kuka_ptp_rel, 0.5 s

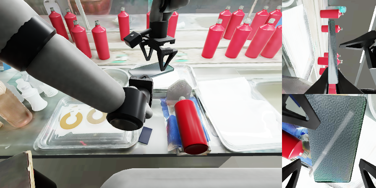R joints -114 11 -103 -65 46 1 -75, 494 14 199, -12 3 -99, 86 51 -9, 88. L joints -112 33 -122 -131 -120 -38 -74, 439 51 173, 98 -16 -10, 10 -1 99, 9. Torso joints 535. Base. Camera 66 63 467, 71 0 -70, 0 -100 -1

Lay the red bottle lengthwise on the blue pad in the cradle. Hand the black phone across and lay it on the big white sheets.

R: PTP_REL {A1 0.97, A2 -1.21, A3 0.04, A4 0.78, A5 -0.34, A6 0.49, A7 0.85}
R: GRIP(89.5)
L: GRIP(0.0)
